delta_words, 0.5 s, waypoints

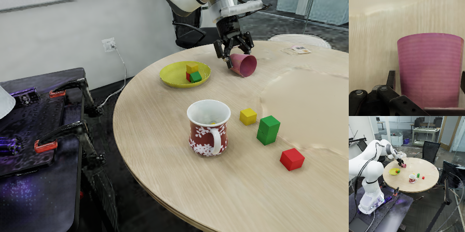R 205 344 723, 25 82 -52, -90 0 -44, 78. Camera 375, -5 61 79, 100 9 0

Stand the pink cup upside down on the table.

R right 1 down 2 near 3 tipnear 1 open 1
